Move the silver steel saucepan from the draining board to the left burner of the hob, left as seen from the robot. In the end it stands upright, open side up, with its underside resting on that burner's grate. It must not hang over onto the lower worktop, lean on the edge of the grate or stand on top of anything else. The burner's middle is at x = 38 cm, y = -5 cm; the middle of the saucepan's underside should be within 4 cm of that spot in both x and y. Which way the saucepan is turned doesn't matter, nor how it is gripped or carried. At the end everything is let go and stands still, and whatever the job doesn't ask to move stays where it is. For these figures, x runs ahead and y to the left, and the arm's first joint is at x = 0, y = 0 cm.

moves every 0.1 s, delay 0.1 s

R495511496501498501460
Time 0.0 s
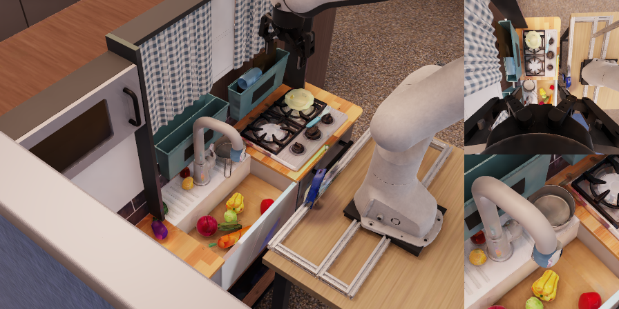C546 R530695520500600502577502437085e622611443

R491522491501497503460
R483545484502495505460
R477564477503493506463
R473580473503492506472
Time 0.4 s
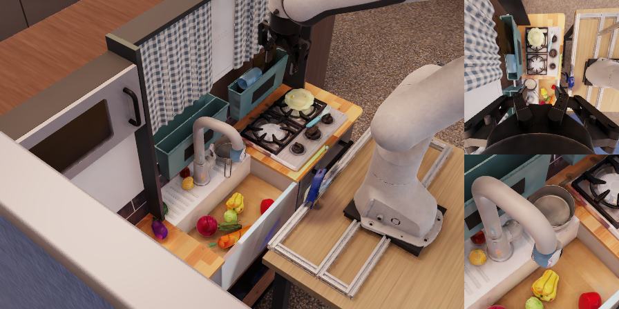C546 R526702518495600505579507440054e621610445

R472588472503492506482
R473591476503492506492
R473592480502493506500
R475590485502493506500
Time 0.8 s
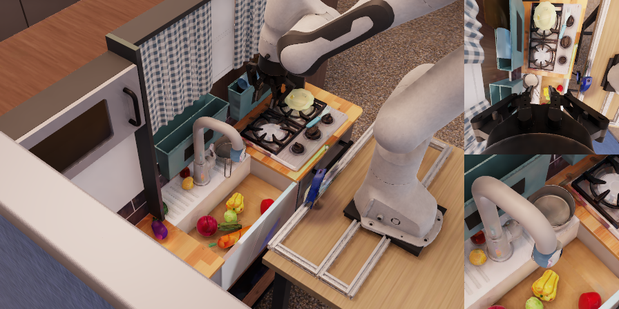C546 R518723511488599509584515447036e613607451

R476588489502493506500
R480579494501494504500
R484571497500494503500
R487556499500496502500
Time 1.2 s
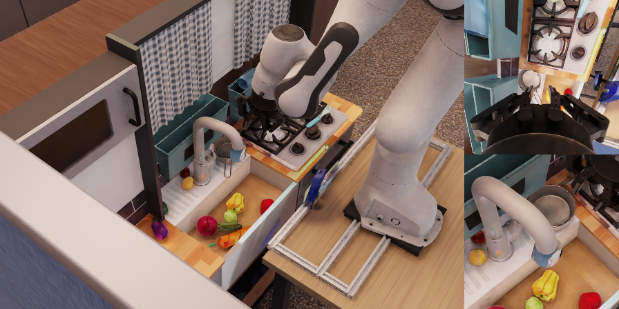C546 R512748508480597511586523453036e589604467

R488543501500497501500
R490527502
R493516503
R495508503
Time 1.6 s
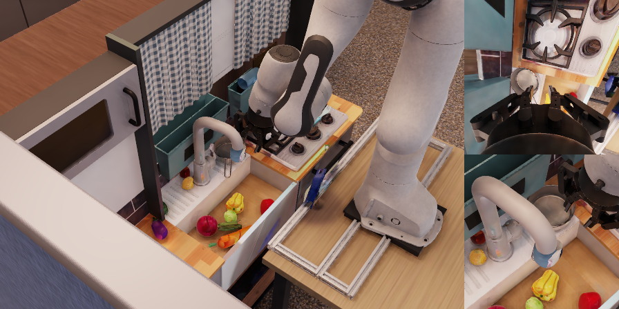C546 R510758508480597510586523455036e575606475

R497505503
R498503503
R499504502
R499504501
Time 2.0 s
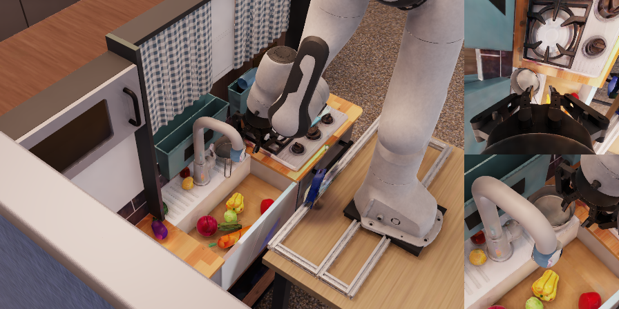C546 R509758509479597510586523455036e573607476

R500503501
R500502500
hold
hold
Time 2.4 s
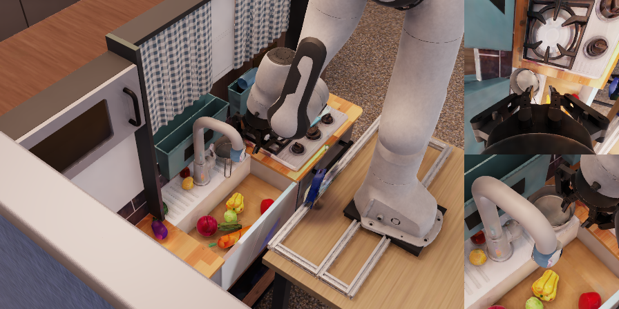C546 R509759509479597510587523456036e572607477

hold
hold
R498507500
R496515501499500499500
R494521502499500498500
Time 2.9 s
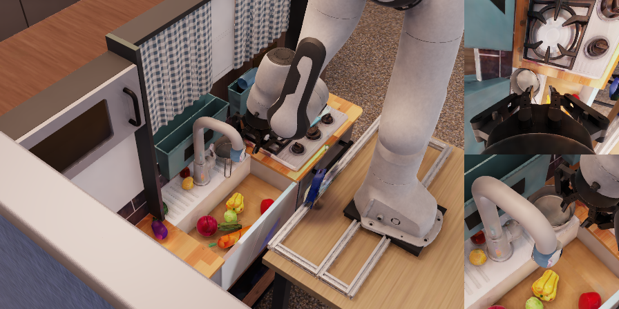C546 R509759509479597510587523456036e571608477

R493525502498500497500
R492524502498500497500
R493522503498500497500
R494518503
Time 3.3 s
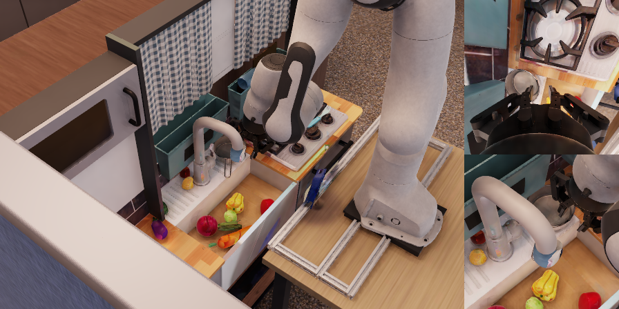C546 R508765509482598509587520455036e565611480

R495515502499499498500
R496511502
R497508502
R498505501500500499464
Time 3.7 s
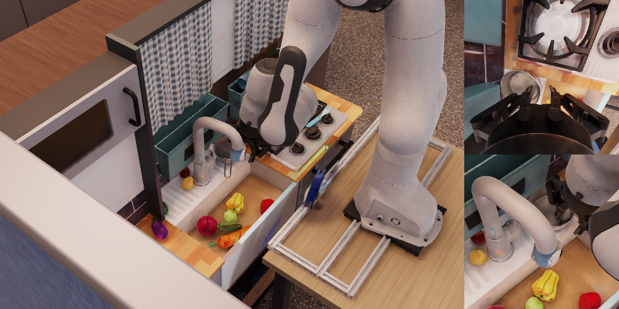C546 R506769510484598508588518456036e560613483

R499503501500500500464
R499501500500500500467
R499500500500500500476
R501501499499500499486
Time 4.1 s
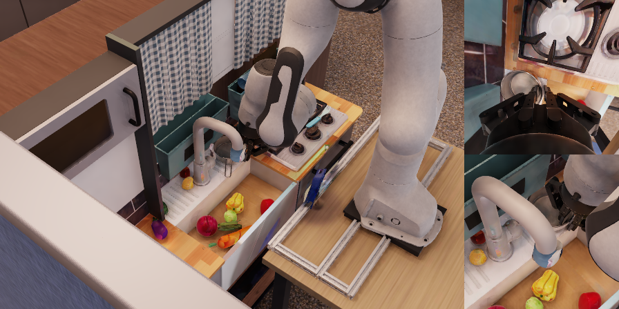C546 R505770510483598509588519456009e559614483

R502502498499500499491
R502502498499500499491
R502502498499500499491
R502502498
R502502498
R502502498
R502502498
R508500495
R513497491499501499491
R521486489499504499491
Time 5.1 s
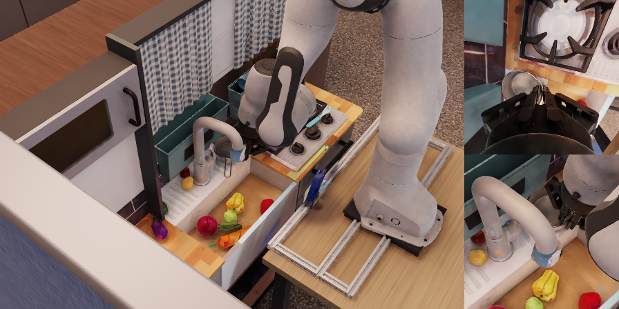C546 R505770510483598508588519456009e560613483

R529474487499506499491
R536456494499510499491
R538441503499513499492
R541440517500515501492
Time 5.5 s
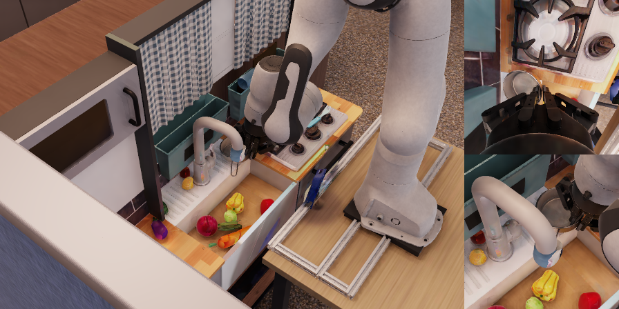C546 R512766510487599507586515452008e566610480

R543444531501515503492
R547463538502516504492
R547481537501515504492
R539499528501513503492
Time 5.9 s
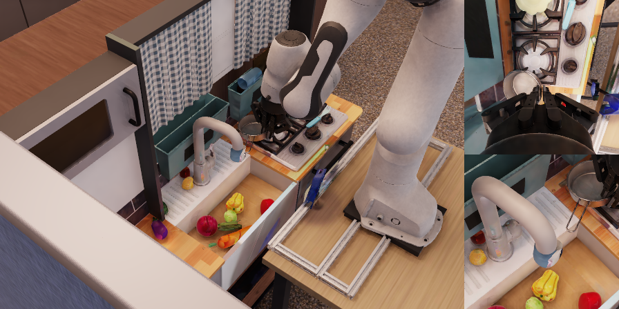C546 R526754521489599509577514438008e584604475

R531510522501511502492
R517514514502508503492
R508516510502506503492
R501514506502504503492
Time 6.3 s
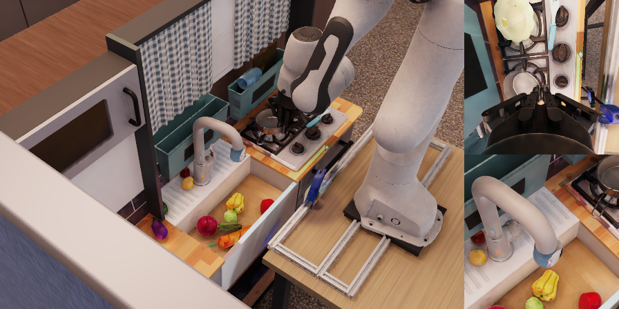C546 R535758525491599509571513431008e585605478

R498510504502503503492
R495505505502502503492
R496505503502502503492
R496505503
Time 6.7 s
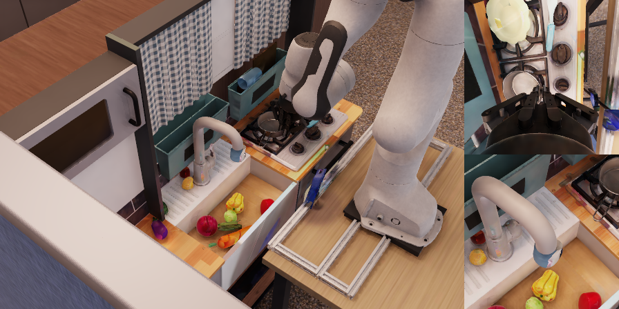C546 R535761526490599510569514430008e581606481

R497506502
R498505502
R498504502
R499503501
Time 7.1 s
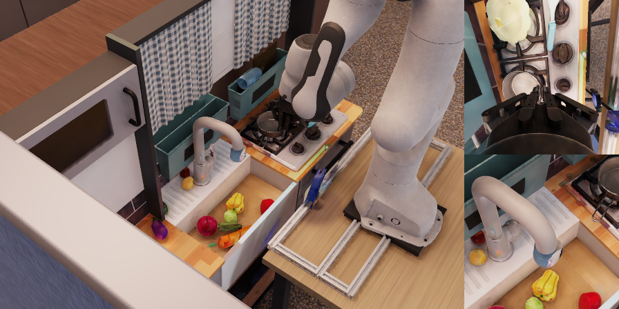C546 R535761526489599511569516430008e580606482

R499503501
R499503501
R499503501
R499503501
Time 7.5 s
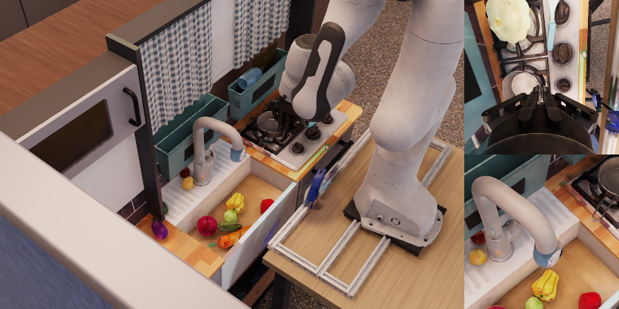C546 R535761526489599511569516430008e580606482

R499503501
R499503501500501501532
R499503501500501501532
R499502501500501501531
R496499503501501501522
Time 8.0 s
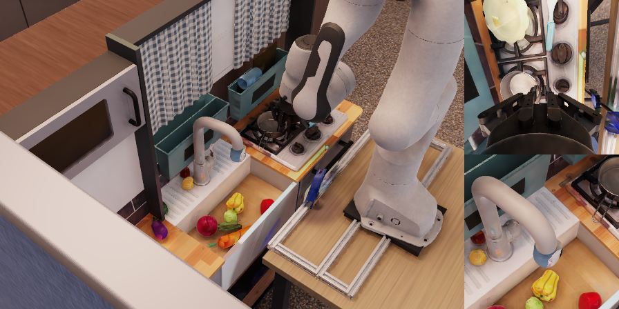C546 R536763526490599510569514430027e579607483

R495497503501501502513
R495496503
R496487501
R498477500
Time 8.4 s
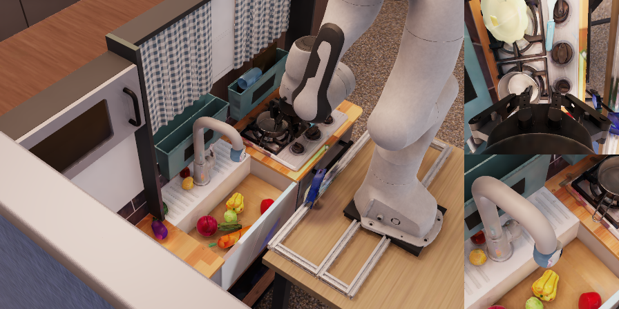C546 R535763526490599510569515429040e580606482

R500460499500500500500
R502445497498500498500
R502437496496499497500
R501435495495499497500
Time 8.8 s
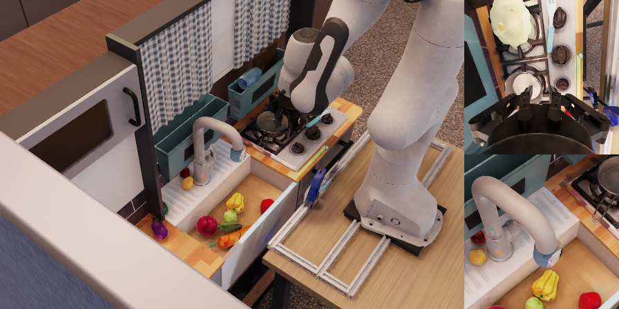C546 R535755527493599509568511428040e587605475

R501446493495498497500
R500458491494498497500
R500473490495498498500
R500484490496498500500
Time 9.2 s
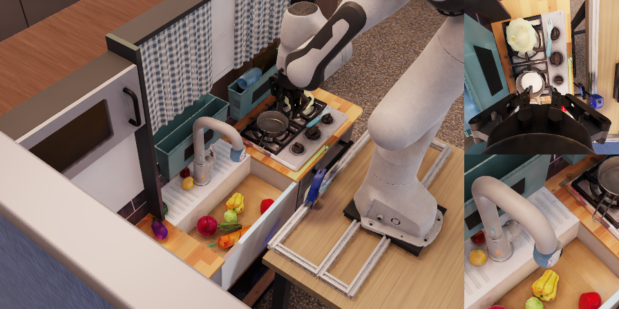C546 R536742528498600506568506427040e598603464

R499491490496498501500
R499494490496498501500
R499494491497497501500
R498493491497497501500
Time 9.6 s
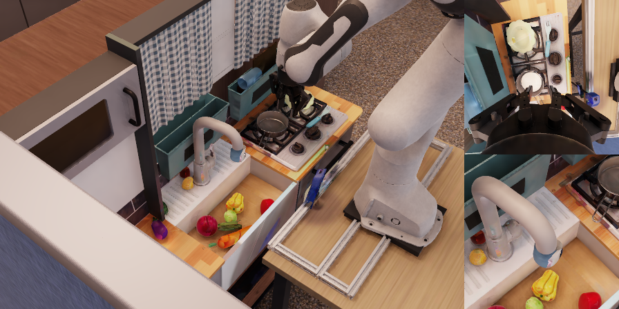C546 R536742527498600505568504427040e600603463

R498493493498498501500
R499494495
R500496498
R501498499
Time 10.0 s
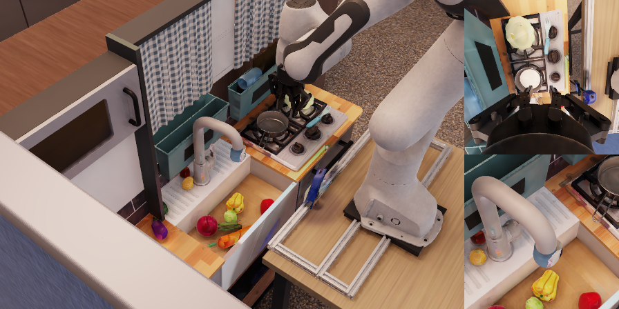C546 R535740526498600503570504428040e602603462

hold
R502502499
R501502499
R501502499
R501502499
hold
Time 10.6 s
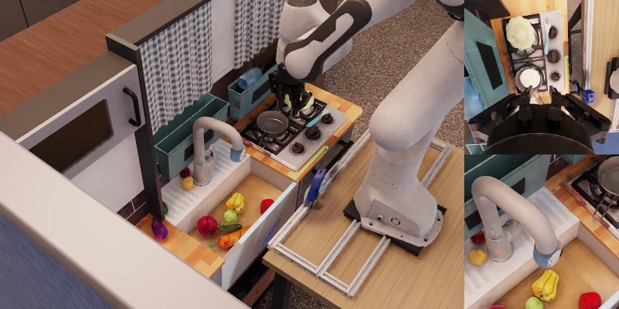C546 R535739526497600503570504428040e602603461

hold
hold
hold
hold
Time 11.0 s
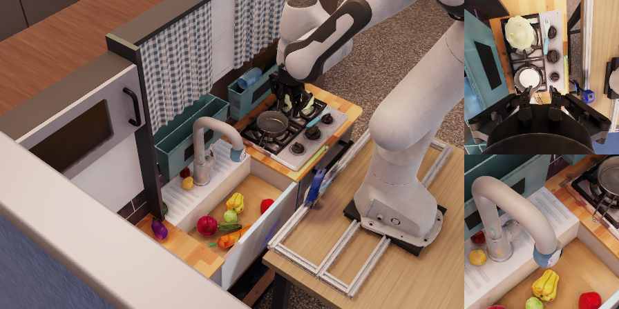C546 R536740525498600502570503428040e602603461

hold
hold
hold
hold
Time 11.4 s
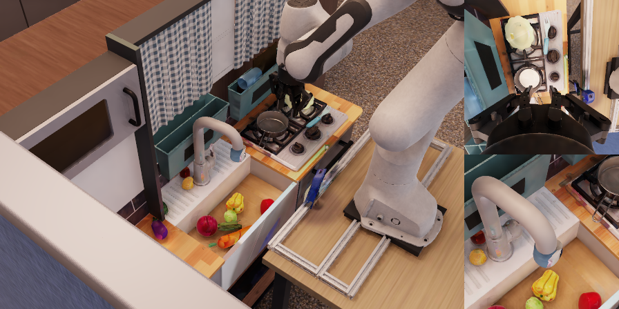C546 R536740525498600502570503428040e602603461

hold
hold
hold
hold
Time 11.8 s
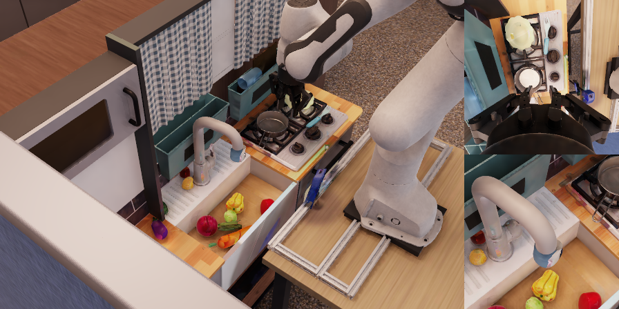C546 R536740525498600503570504428040e602603461

hold
hold
hold
hold
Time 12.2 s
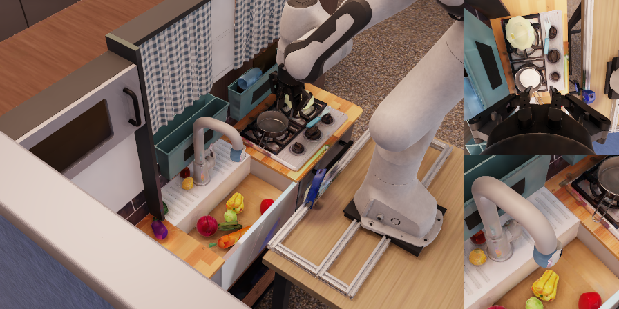C546 R535740526497600503570504428040e602603461

done
